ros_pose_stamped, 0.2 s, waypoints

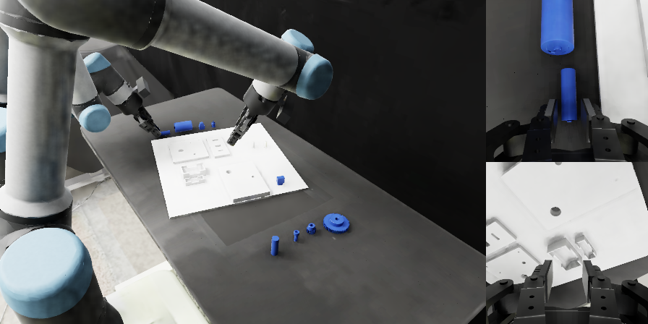R 499 -14 155, -33 38 -87, -76 -65 0, 28. L 427 349 27, 48 -15 -86, -31 -95 -1, 22. Camera 19 -702 660, 49 66 -57, 81 -59 0
right_pose: {position: {x: 0.4992, y: -0.0143, z: 0.1548}, orientation: {x: -0.876, y: 0.406, z: 0.235, w: 0.108}}
right_gripper: {position: 0.0277}
left_pose: {position: {x: 0.4268, y: 0.3493, z: 0.0268}, orientation: {x: 0.953, y: -0.153, z: 0.259, w: 0.036}}
left_gripper: {position: 0.0223}

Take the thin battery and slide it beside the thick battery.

right_pose: {position: {x: 0.4992, y: -0.0143, z: 0.1548}, orientation: {x: -0.875, y: 0.408, z: 0.236, w: 0.109}}
right_gripper: {position: 0.0281}
left_pose: {position: {x: 0.4268, y: 0.3495, z: 0.0272}, orientation: {x: 0.953, y: -0.152, z: 0.260, w: 0.036}}
left_gripper: {position: 0.0275}
